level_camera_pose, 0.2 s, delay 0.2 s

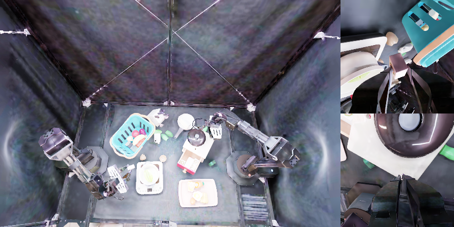R 257 1072 368, -11 97 -22, 1 23 97, 0. L -212 1096 188, 33 68 65, -45 -49 75, 22. Camera 1225, 1 90 44, 100 -2 0
R564768342489597478501523597000 L447774297533568565455451575022

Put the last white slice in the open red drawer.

R564769342490597476501524597000 L461770300529572563446458573000
